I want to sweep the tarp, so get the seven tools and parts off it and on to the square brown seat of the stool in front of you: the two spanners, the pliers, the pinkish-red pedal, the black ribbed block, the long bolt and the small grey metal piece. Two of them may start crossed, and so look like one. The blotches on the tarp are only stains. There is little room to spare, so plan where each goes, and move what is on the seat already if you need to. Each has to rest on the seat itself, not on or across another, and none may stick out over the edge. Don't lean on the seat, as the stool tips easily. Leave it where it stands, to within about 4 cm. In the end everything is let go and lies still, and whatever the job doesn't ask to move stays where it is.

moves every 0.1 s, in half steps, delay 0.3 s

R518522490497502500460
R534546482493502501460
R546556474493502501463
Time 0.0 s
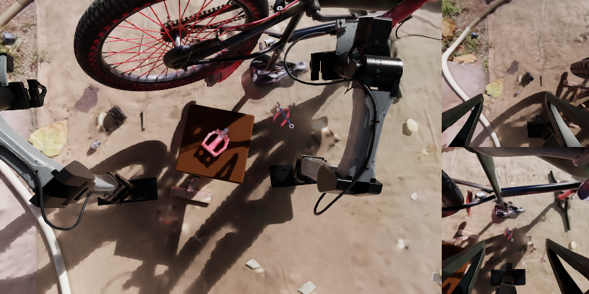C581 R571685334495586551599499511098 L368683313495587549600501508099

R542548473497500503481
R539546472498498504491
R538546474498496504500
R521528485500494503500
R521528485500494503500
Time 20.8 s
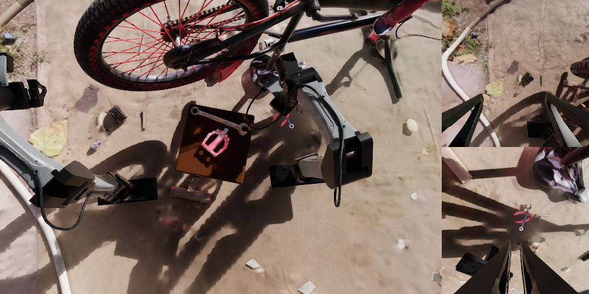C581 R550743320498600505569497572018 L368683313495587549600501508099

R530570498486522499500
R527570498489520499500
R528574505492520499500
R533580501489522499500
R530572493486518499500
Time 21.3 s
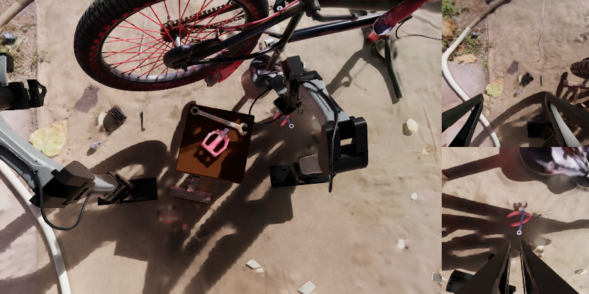C581 R556755324499600504578498562018 L368683313495587549600501508099

R521562490489514499500
R514554488492508499500
R511548485492506499500
R511542485492506499500
R511538485492506499500
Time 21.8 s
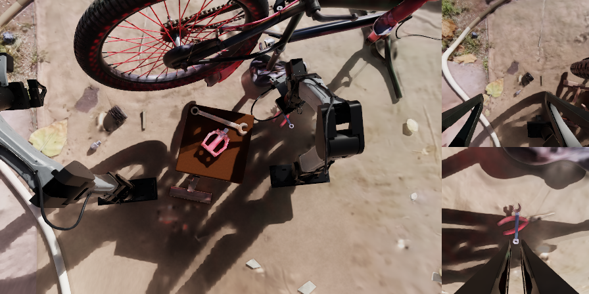C581 R559766327500600503584499554018 L368683313495587549600501508099

R511536485492506499500
R511536485492504499500
R511536485492504499500
R510534484492504499500
R510528484492504499500
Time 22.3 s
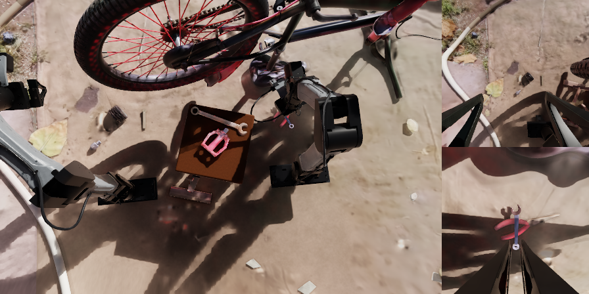C581 R560771327500600503585499552018 L368683313495587549600501508099

R510522484492504499500
R508520485492504499500
R508520485492504499500
R508518485493504501500
R507518486494502499500
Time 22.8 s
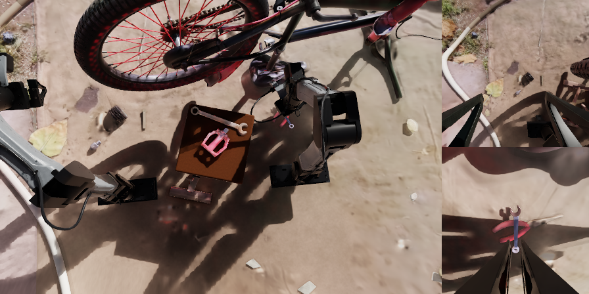C581 R560774327500600502586499552018 L368683313495587549600501508099

R505514488
R502508493
R502504496
hold
hold
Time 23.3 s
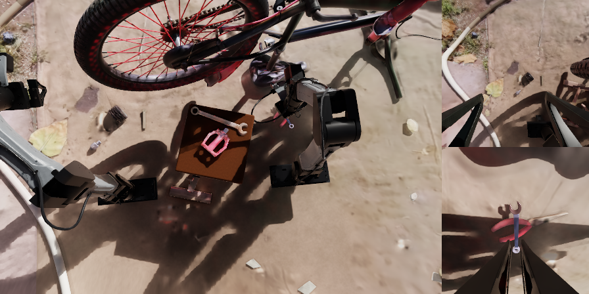C581 R561776325501600500586500551018 L368683313495587549600501508099

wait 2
R499510506498502501500
R499520511
R499526511
R499522511
R498518510
R498516507
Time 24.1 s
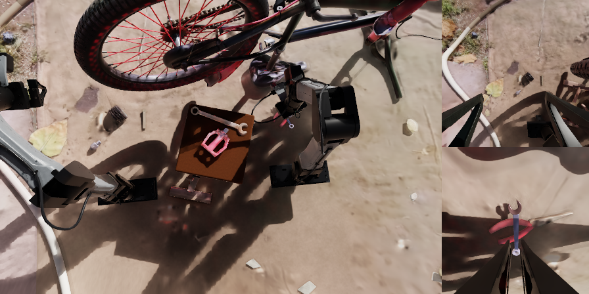C581 R562779325501600498586500550018 L368683313495587549600501508099

R498516501
R499512498
R499512498
R499514498
R499512498
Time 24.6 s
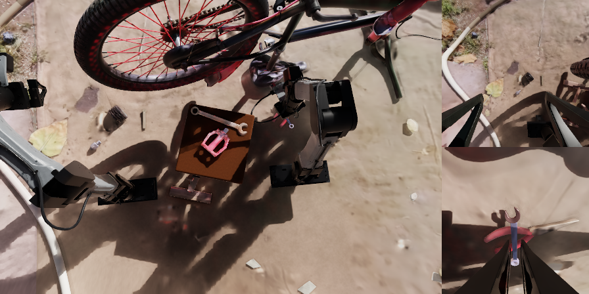C581 R561783326501600499587500550018 L368683313495587549600501508099

R499506496
hold
hold
hold
hold
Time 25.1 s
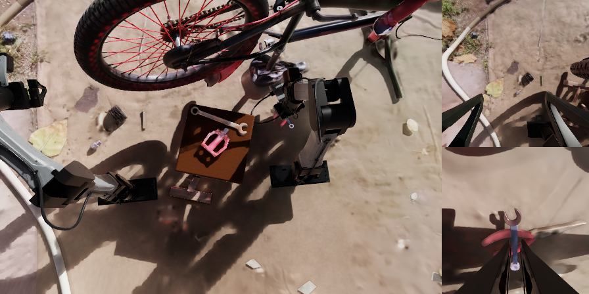C581 R561785326501600499587500550018 L368683313495587549600501508099

R498502501
R497504503
R497504503500502500481
R498502501500502500481
R497500503500500500492
R497500503500500500492
R497500503500500500492
R497470500
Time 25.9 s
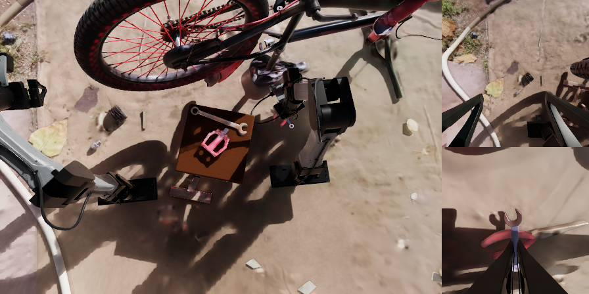C581 R561785326501600499587500550008 L368683313495587549600501508099

R496438498500502500492
R487400490504508502492
R476372499514514504492
R464368491518522506492
R456374479516526507492
R450378469512532508492
R448380463512534508492
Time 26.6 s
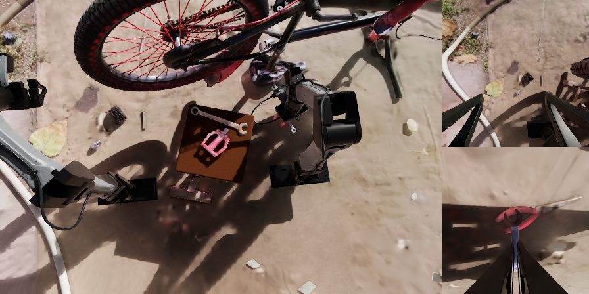C581 R561772318502600493589502545008 L368683313495587549600501508099

R444380464513538510492
R441380461515538508492
R438382460516540507492
R435382460515542506492
R438382458514544504492
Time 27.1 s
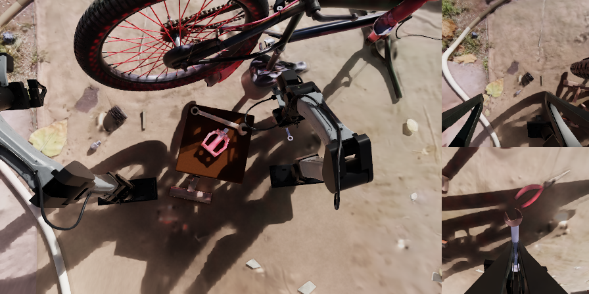C581 R553750306501600494595501530008 L368683313495587549600501508099

R440382456514546504492
R436386452512546505492
R434392449512548505492
R431420451512546505492
R432446456508542504492
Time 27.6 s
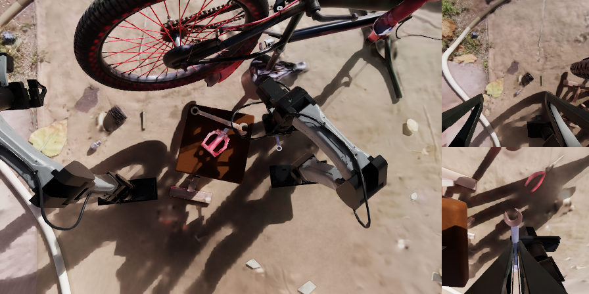C581 R541728294502600496599498513008 L368683313495587549600501508099

R438464458506538501492
R438480460503534500492
R437490462504530502492
R441498463503526500492
R456492479504520505492
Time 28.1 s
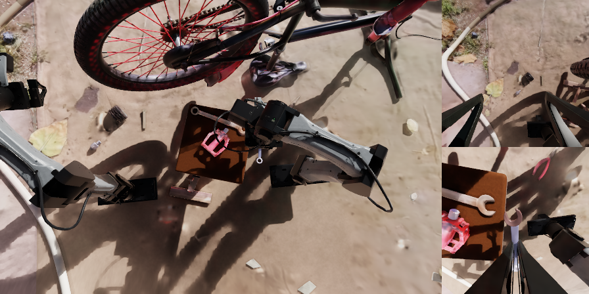C581 R526717283502600499600498495008 L368683313495587549600501508099

R468502490505516506492
R474508493504510507492
R478516490504506505492
R488522489
R498516491
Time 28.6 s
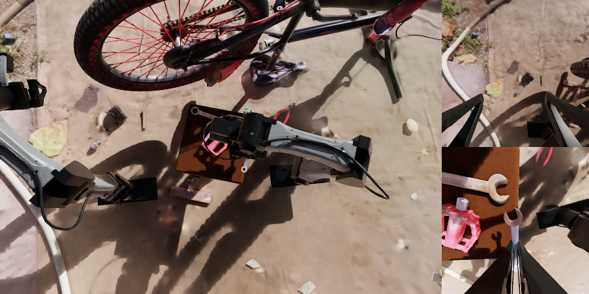C581 R516719277503600499599497483008 L368683313495587549600501508099

R502514496
R503514497
R503516497
R503516497
R503516497
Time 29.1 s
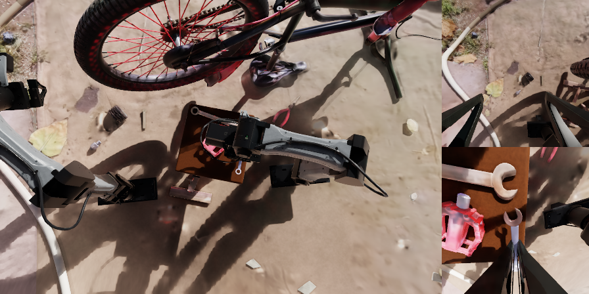C581 R514723276502600499598498480008 L368683313495587549600501508099

R504514499
R504506499
R504502499
R504500499
R504500499
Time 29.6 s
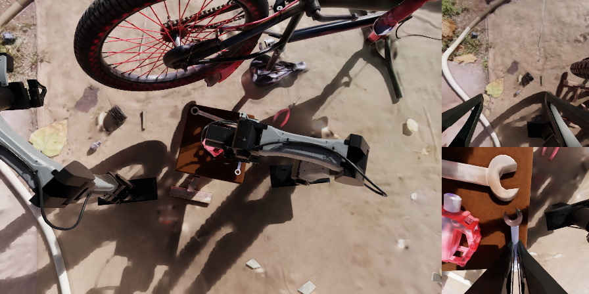C581 R513727276502600499598498480008 L368683313495587549600501508099

R504498499
R503498500
R503496500
R503496500
R501496502
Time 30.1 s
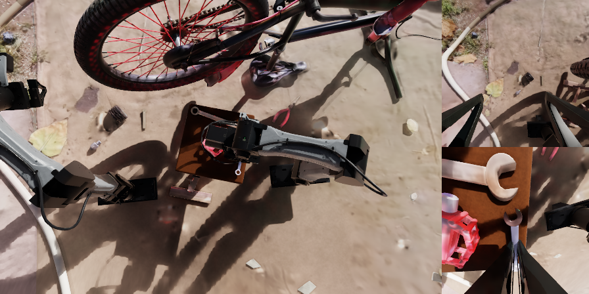C581 R514727275503600499598497480008 L368683313495587549600501508099

R501496502
R501496502
hold
hold
hold
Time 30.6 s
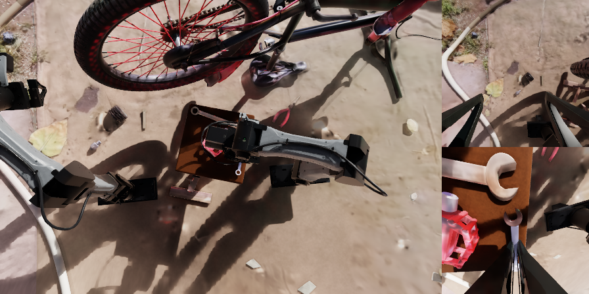C581 R514727275503600500598497481008 L368683313495587549600501508099

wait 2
R500506500
R500514500
R500512500500500500514
R500506500500500500510
R497500500500500500507
